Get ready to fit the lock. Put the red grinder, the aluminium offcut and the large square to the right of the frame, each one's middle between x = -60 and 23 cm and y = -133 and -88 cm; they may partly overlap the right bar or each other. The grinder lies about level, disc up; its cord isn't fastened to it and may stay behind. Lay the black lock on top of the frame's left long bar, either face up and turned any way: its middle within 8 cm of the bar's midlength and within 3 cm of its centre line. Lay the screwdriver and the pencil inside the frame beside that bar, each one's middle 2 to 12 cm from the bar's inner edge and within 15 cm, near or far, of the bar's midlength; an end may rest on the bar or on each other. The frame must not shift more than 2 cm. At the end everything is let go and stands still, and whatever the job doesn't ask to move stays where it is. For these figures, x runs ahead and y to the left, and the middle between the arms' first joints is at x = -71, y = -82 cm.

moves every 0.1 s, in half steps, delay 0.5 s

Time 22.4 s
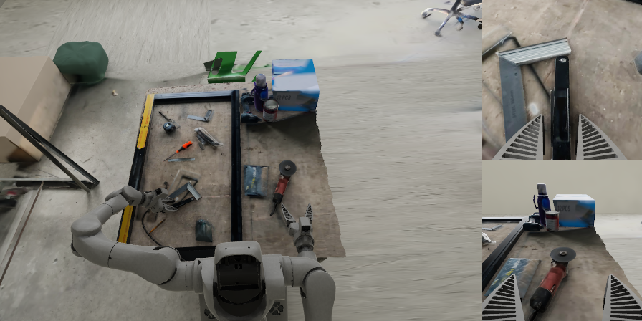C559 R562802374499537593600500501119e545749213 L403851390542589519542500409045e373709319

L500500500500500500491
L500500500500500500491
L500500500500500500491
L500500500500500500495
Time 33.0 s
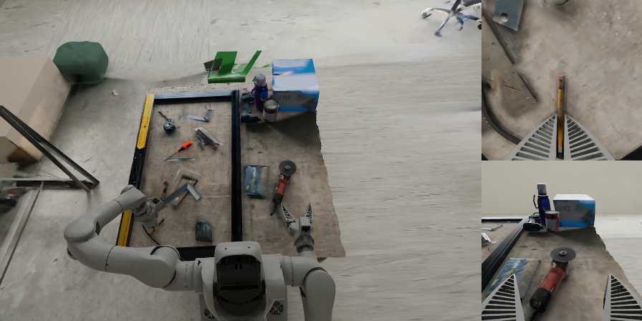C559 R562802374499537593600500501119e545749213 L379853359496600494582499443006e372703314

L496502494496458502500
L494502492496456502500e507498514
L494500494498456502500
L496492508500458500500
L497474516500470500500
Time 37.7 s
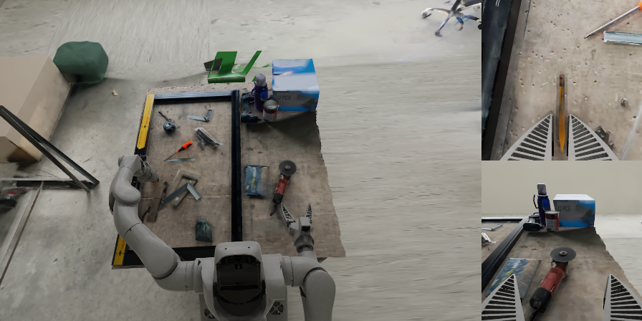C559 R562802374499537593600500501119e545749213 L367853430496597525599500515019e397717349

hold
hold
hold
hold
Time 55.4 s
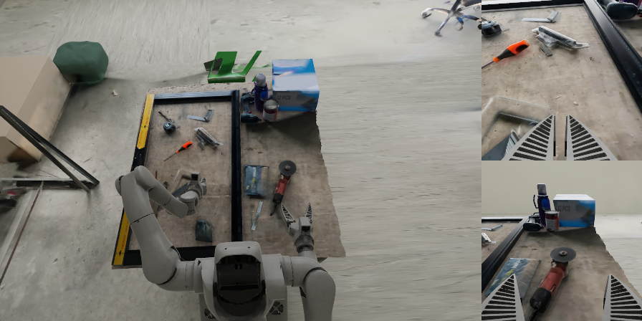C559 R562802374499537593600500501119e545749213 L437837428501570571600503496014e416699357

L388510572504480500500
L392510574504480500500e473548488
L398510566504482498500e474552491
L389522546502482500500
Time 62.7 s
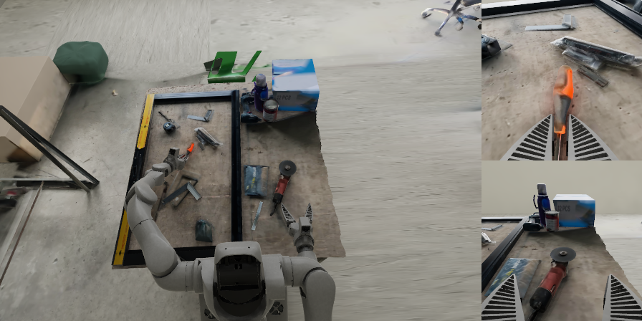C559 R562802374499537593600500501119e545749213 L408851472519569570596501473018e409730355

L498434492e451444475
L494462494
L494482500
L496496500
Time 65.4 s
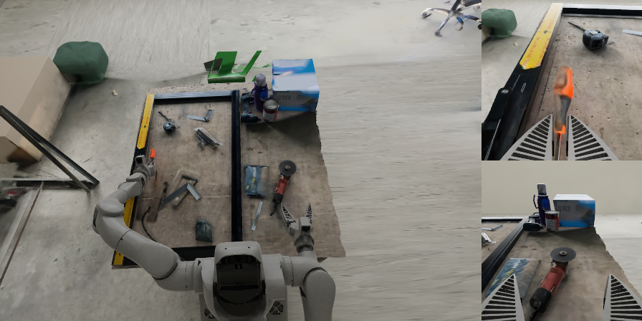C559 R562802374499537593600500501119e545749213 L358843454488569572599501516018e385719338

L508502506
L506498506502498498515
L506498506502498498515
L506498506502500498514
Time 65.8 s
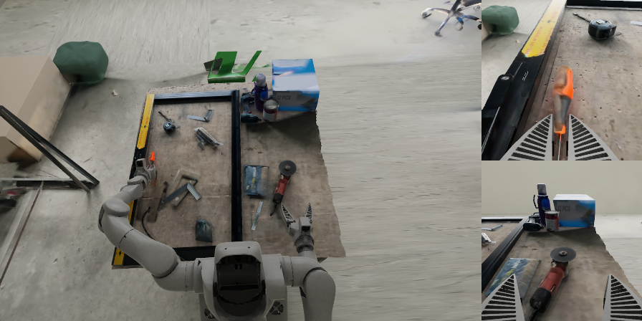C559 R562802374499537593600500501119e545749213 L357850453487569571598501517018e387725340

L508498504
L504498502
hold
hold
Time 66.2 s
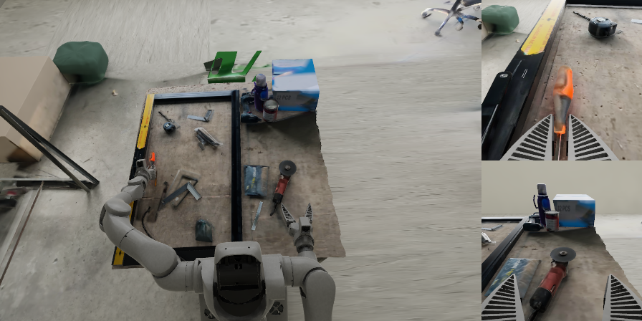C559 R562802374499537593600500501119e545749213 L357851453487569571598501518024e388726340

hold
hold
hold
hold
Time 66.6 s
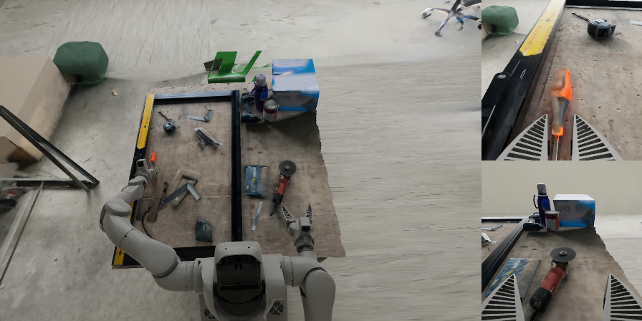C559 R562802374499537593600500501119e545749213 L358850454487569572598500517031e387725340

L502476494
L503450486
L507430474496506504500
L516424467494510504500
L538440462490522503506
L556464457484534507506
L577486448477546509507
L587492445475552509505e493466482
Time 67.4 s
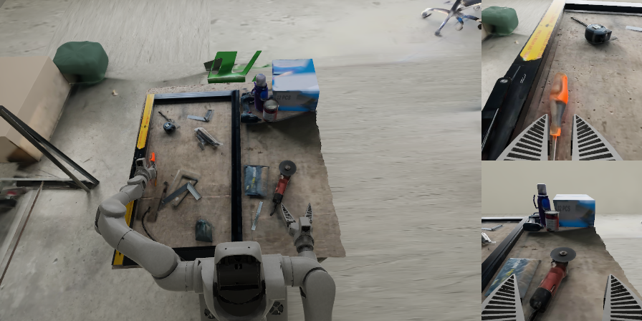C559 R562802374499537593600500501119e545749213 L359845452488569572599500517031e384720337

L589496441475554511508e498470492
L586504435473554511506
L588504437471556512508
L589500443473556513505
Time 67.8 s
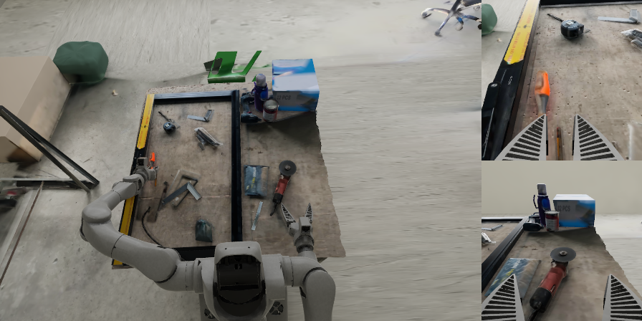C559 R562802374499537593600500501119e545749213 L370837443499575566600504497036e379709329

L583502443475552513507e530476534
L575504444477548513505e532482534
L557508453481538509505
L540508464486528507500
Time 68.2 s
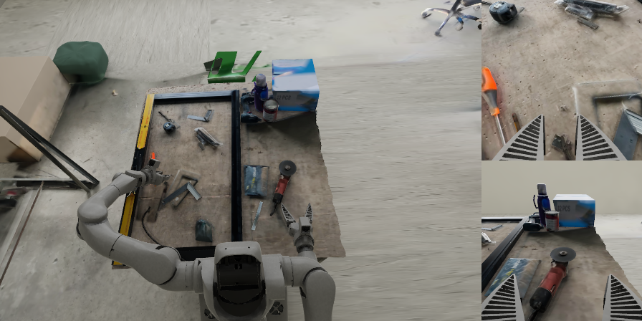C559 R562802374499537593600500501119e545749213 L389837431517586548591505459044e380702329

L513506481492514506500
L496506492496506504500
L486508493
L488506495
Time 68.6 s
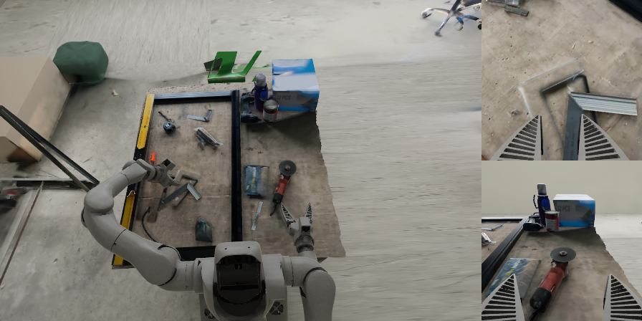C559 R562802374499537593600500501119e545749213 L407837420524593526571502429051e386697335

L490506497
L490506497
L492504496
L494502498
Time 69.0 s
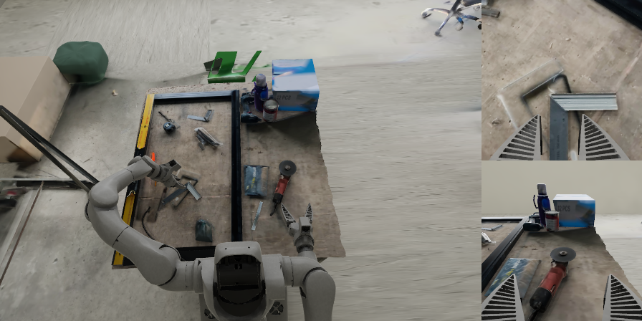C559 R562802374499537593600500501119e545749213 L412837417525595519564499423053e389695339

hold
hold
hold
L500522500
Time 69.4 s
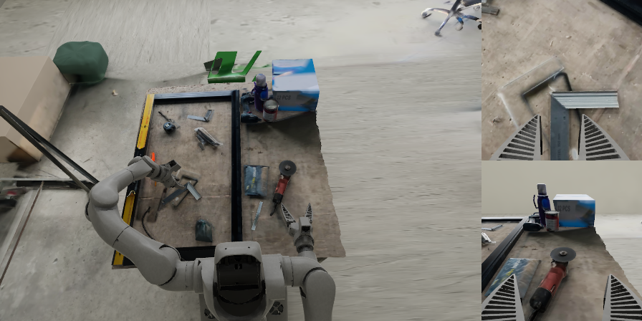C559 R562802374499537593600500501119e545749213 L411837417524595519563499423053e389696339

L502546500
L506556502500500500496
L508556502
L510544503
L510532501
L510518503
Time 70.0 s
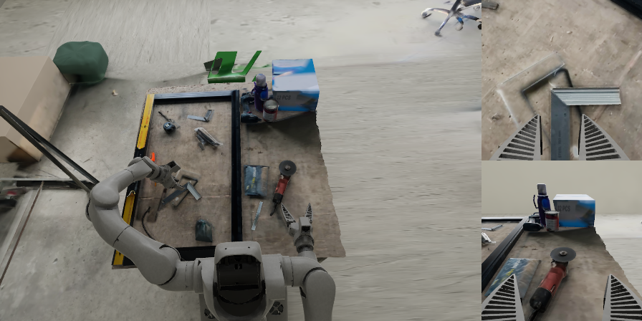C559 R562802374499537593600500501119e545749213 L410840416524595519564499423053e389697340

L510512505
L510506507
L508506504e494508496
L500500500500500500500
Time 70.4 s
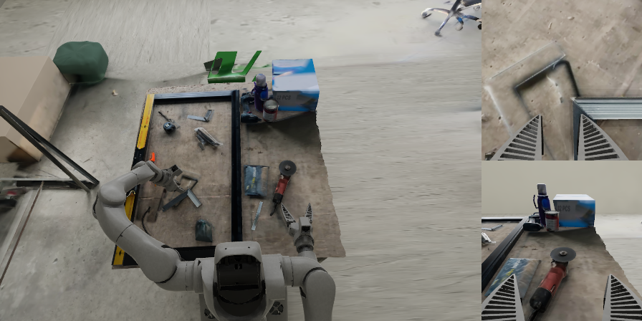C559 R562802374499537593600500501119e545749213 L410850416523596518563500423049e391703343

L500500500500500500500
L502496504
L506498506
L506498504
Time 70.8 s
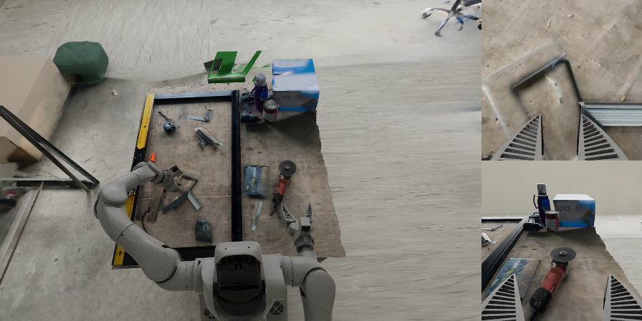C559 R562802374499537593600500501119e545749213 L410851417523595519563500422049e392704344

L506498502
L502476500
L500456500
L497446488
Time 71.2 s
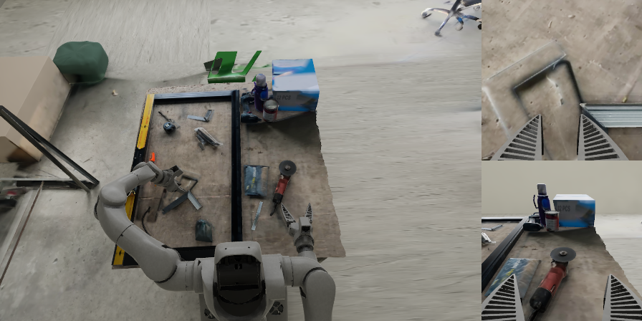C559 R562802374499537593600500501119e545749213 L410851417523596519563500423049e391705343

L499446478
L506458460
L511468447502500498500
L513476449502500498505e455490437
L510478461504500498505e463496444
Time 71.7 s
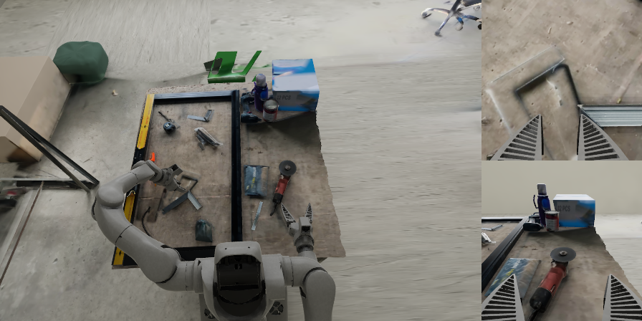C559 R562802374499537593600500501119e545749213 L410846416524595519563500422049e389702341

L505488478
L502492496
L500496504
hold
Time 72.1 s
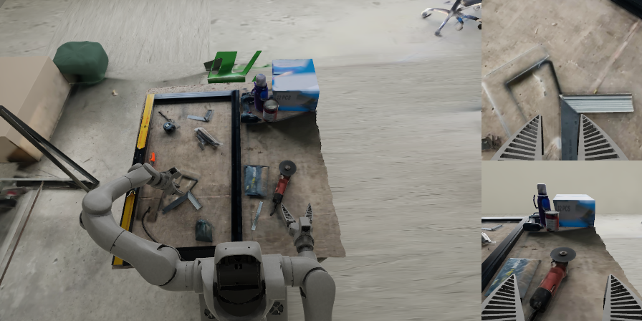C559 R562802374499537593600500501119e545749213 L412840407524595518562499422050e384696333

hold
L498522502
L496546500498500502500
L500558498498500502496
